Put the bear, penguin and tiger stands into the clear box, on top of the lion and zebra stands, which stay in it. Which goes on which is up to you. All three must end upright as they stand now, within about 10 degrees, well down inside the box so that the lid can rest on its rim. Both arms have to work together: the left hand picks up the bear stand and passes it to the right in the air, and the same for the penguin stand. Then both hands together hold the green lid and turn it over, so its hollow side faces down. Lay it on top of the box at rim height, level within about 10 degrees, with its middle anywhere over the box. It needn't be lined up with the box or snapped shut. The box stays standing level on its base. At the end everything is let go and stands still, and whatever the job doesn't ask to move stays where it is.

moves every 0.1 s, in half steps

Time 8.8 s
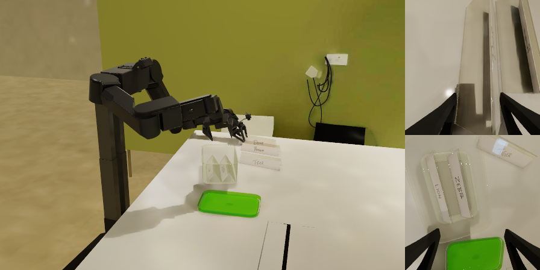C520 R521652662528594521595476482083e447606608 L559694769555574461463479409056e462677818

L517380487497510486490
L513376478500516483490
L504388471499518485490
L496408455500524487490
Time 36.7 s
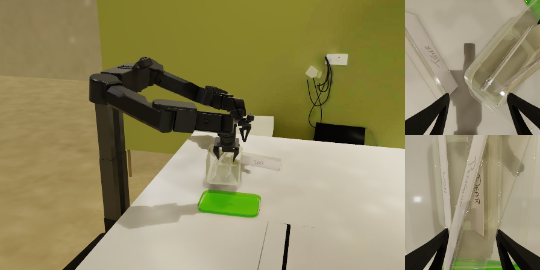C520 R526676658502596527599502485061e462605622 L543670700506589454420477444075e512633795

R494508500 L504500500
R492508501 L505500502
R492510501 L505500502
R492508501 L508496516
R492508501 L509490529
R492508501 L513484546
R494508500 L515480558
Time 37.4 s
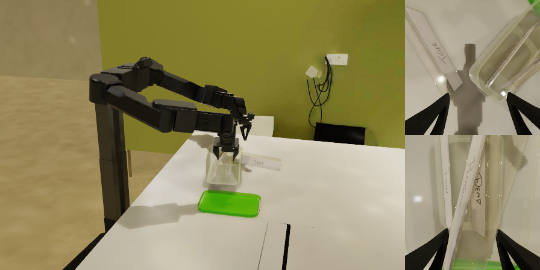C520 R525676658501596527599503487061e462604622 L544669705507589455421478443075e512631798

R496490500 L526484541503488501500e500470530
R498466501 L533490520505480502500e510470503
R501444502 L545502500510476505500
R506426500499500496490 L554518490510470509500
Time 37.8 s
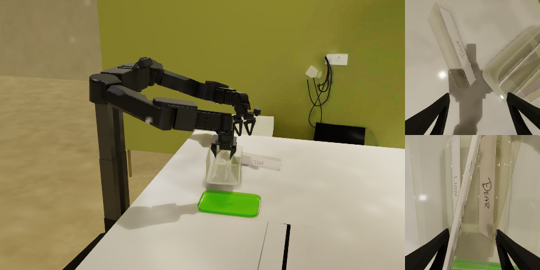C520 R522673661497596527599507489060e462602622 L553667710513591460431479430075e513627799

R500436500500500504490 L553526476510468509500
R491458504499500513490 L549522471510470509500
R488482507496500517490 L547526478510472509500
R496486512497500514490 L546530485508474505500e511482445
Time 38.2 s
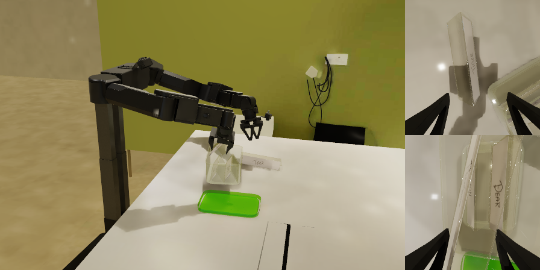C520 R517668663485595528598519489060e464595625 L563670705516593468449480416075e516625787

R502482512499498509490 L533530490508480505500e509484456
R510494503 L518528497508490504500
R514502497497502499490 L509528495503496503500
R513506500 L501530497501498504500
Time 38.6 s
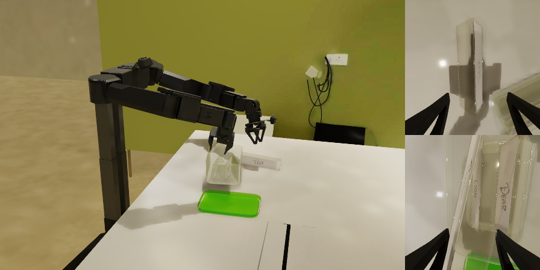C520 R517668663481594527597522491060e466594628 L567674705517594472456482412075e517624782

R512506504500502500490 L499532496
R508508504 L495528493501498504500
R510502503 L493528494
R509496501 L492532495
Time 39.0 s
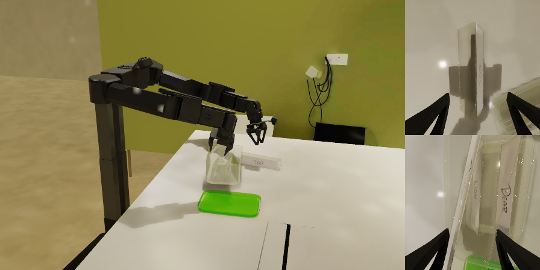C520 R516670664480594527597523491060e467595628 L568674704518594472457482412075e517624781

R511494500 L490538497
R511494500 L489540498
R511494500 L486536497504500505500e499506492
R511494500 L488528496e499502492
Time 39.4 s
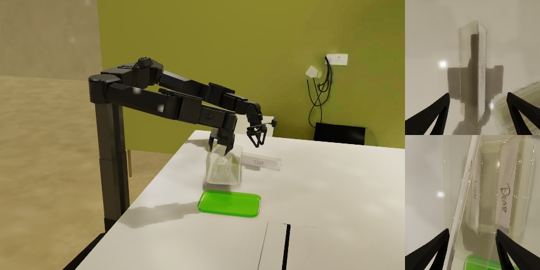C520 R517670664480594527597523491060e467595628 L568678704518595473457482411075e517625781

R509494501 L489518498
R505496502 L492512496
R504496500 L492512496
R504496500 L492512496
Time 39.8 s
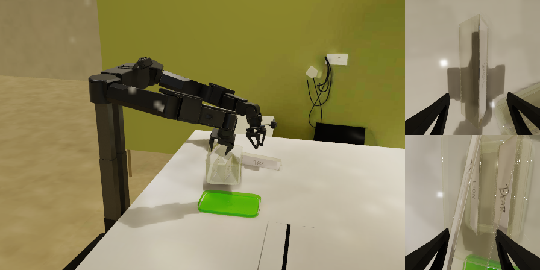C520 R517670664480594527597523490059e467595629 L568679704517595473457483411075e517625781

R503496501 L494510496
L496506495
L497504499
hold
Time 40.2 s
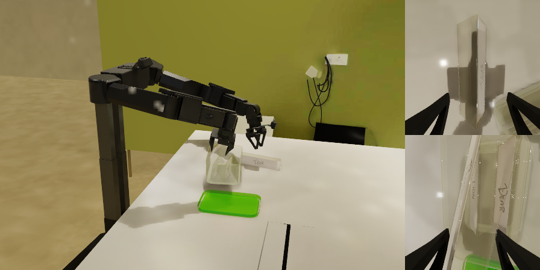C520 R517670664481594527597523490059e467595629 L568679704517595473457483411075e517625780

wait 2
R501504497503496501490
R502508495504492500490
R506512493506492500490
R502518495507490502490
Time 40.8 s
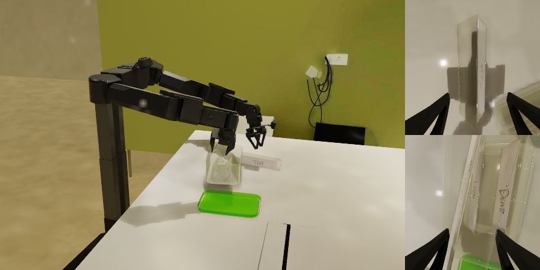C520 R517670663479594528597523498059e468597630 L568679704517595473457483411075e517625780

R505518492506490500490
R507514495508490499490
R505522496509494501490
R503534497507494502490
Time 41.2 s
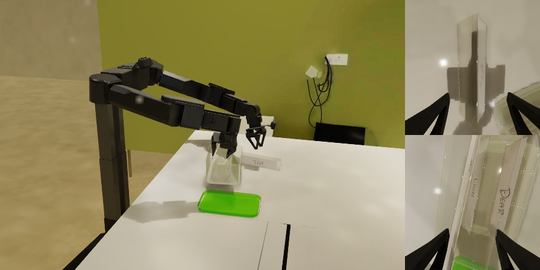C520 R518674662478593529598521506059e469602631 L567680704517595473457483411075e517625780

R496548500507496502490
R496548506508496504490
R496548508e510524515
R496548506503500501490
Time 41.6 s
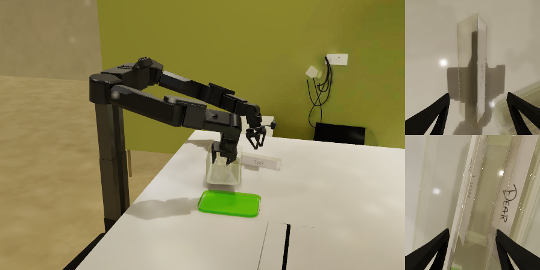C520 R518683662477592531597521510059e471604634 L567680704517595473457483411075e517625780

R489546506507502502490
R489536506508502504490
R495514498e504494505
Re505486507
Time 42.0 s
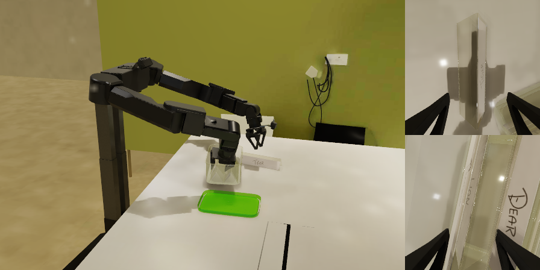C520 R517690663476590536597522509059e471610634 L567680704517595473457483411075e517625780

R497500493494498500514
R500496496497500499507
R499496496
R499498496
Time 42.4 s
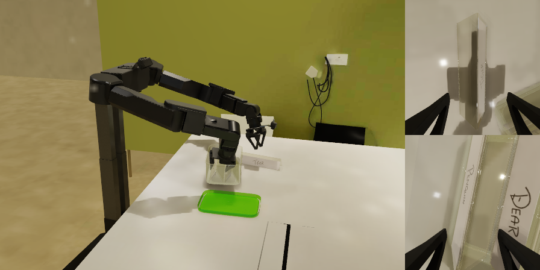C520 R517690663476591534597522509066e471609635 L567680704517595473457483411075e517625780

R500500496
hold
hold
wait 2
R500480500
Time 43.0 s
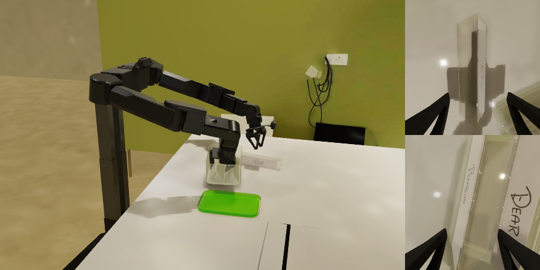C520 R517689663476591534597522509066e471607635 L567680704517595473457483411075e517625780

R500458500
R502426495
R499408485
R496402484495502498500e495390508
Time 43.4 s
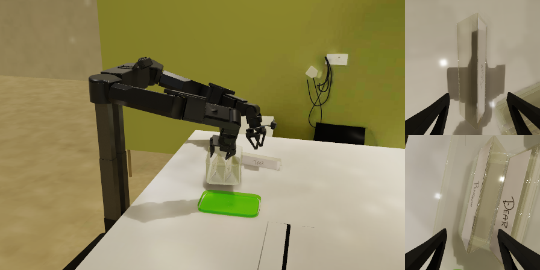C520 R518673665477590536597521509066e471594635 L567680704517595473457483411075e517625780

R492402496495502498500e491386516
R477438519489504498500
R471478549489512493500
R449502551485506499500e480448499
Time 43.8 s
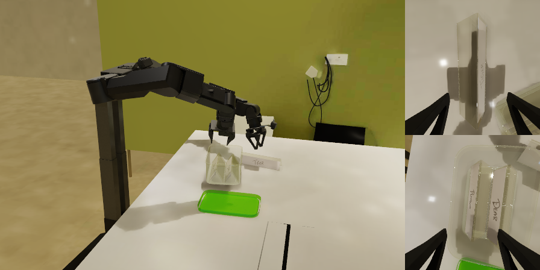C520 R517660670487594531599514498066e468574639 L567680704517595473457483411075e517625780

R445506563490504502465e481476484
R458502571501506497465
R462502548499506496481
R474494538499506496500e485500476
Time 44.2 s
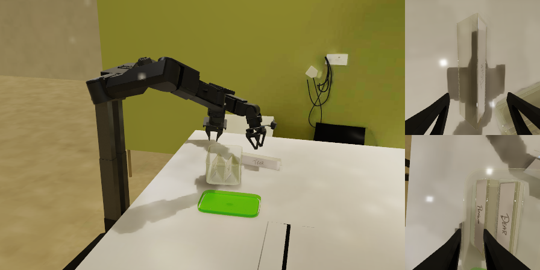C520 R511661682492596527599510492029e466569638 L567680704517595473457483411074e517625780

R478498525497504499500e487518466
R485508527506504500500
R482524522
R485526516503502503500e500548472
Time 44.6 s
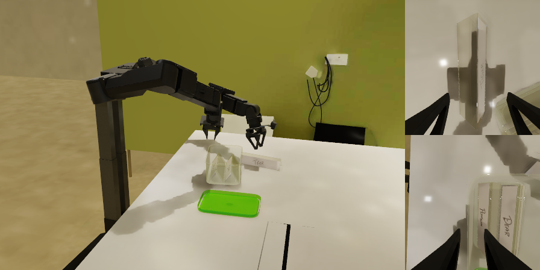C520 R509661685495597525599508490030e465571635 L567680704517595473457483411074e517625780

R490524514e497554465
R489522517507502502500
R492520507
R493516509500502500500e496538478
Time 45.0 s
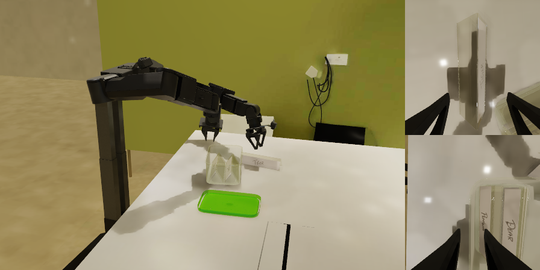C520 R509664687496597525599507488030e464577631 L567680704517595473457483411074e517625780

R493516509e497544475
R491514510507502502500
R496508500
R497504499
